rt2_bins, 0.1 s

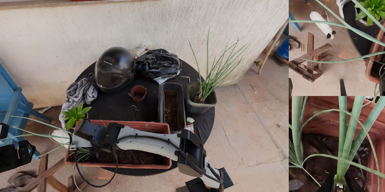R 317 156 145, 39 45 -80, 92 -18 35, 11. L 274 356 310, 47 1 -88, 1 -100 -1, 98. Camera 37 -3 800, 55 -17 -82, -30 -95 0

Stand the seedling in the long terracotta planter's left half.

0 128 128 128 128 127 128 177 128 128 128 128 128 128 0
